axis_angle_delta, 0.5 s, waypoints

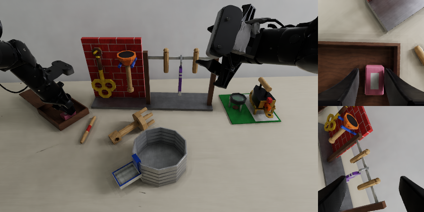R 460 -127 256, 78 54 -31, 55 -36 75, 70. L 529 272 35, 26 -23 -94, -62 -78 2, 34. Camera 5 -20 452, 78 1 -62, 0 -100 -2

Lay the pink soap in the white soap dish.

right position: 0.0 0.0 0.0; rotation: -0.26 0.00 0.96 0.1; gripper: 7.0
left position: -0.2 -0.2 -0.3; rotation: 0.37 0.86 -0.34 1.0; gripper: 2.9
